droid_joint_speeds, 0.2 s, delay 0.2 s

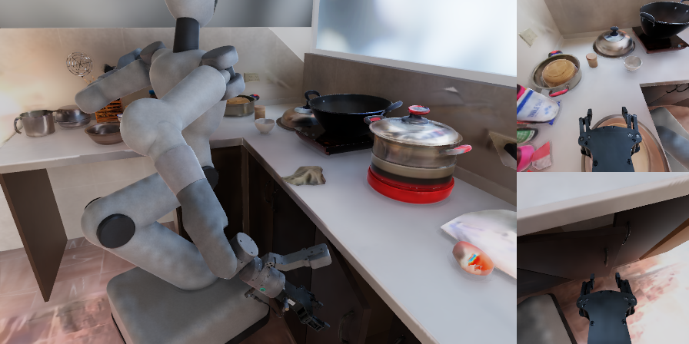R joints -72 22 41 -67 59 -10 32, -70 -682 -107, 60 -43 -68, -58 -81 0, 51. L joints 60 34 -79 -125 -39 41 -61, 254 445 191, 76 -26 -60, -34 -94 -2, 70. Camera -516 -1011 501, 57 71 -42, 78 -63 0

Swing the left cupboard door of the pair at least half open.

[0.15, 0.11, -0.03, 0.19, 0.00, 0.03, 0.04, 0.44, 0.00, 0.00, 0.00, 0.00, 0.00, 0.00, 0.00, 0.00]
